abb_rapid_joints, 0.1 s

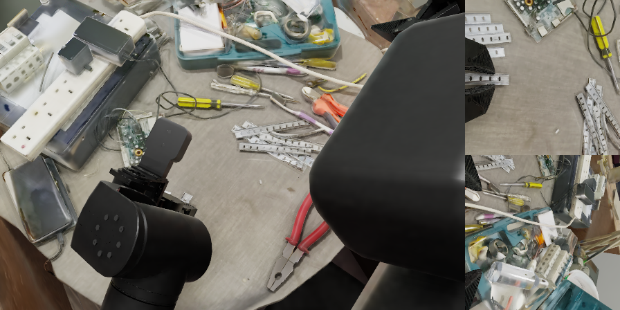R joints 34 -9 -60 -139 -5 43 73, 271 -451 181, 77 29 -57, 37 -93 3, 95. L joints -37 28 -62 -125 -16 84 -62, 349 -5 45, 6 -39 -92, -99 -15 0, 15. Camera 114 161 821, 25 -35 -90, -81 -59 0
T_ROB_R: MoveAbsJ [34.0,-9.1,-60.0,-139.2,-5.2,42.7,73.0], vmax, fine, tool0;
T_ROB_R: g_MoveTo 94.6;
T_ROB_L: MoveAbsJ [-36.8,27.7,-62.0,-125.0,-16.1,84.2,-62.4], vmax, fine, tool0;
T_ROB_L: g_MoveTo 15.1;

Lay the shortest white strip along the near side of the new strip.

T_ROB_L: MoveAbsJ [-34.9,27.5,-59.9,-125.7,-16.9,86.3,-61.0], vmax, fine, tool0;
T_ROB_L: g_MoveTo 0.0;
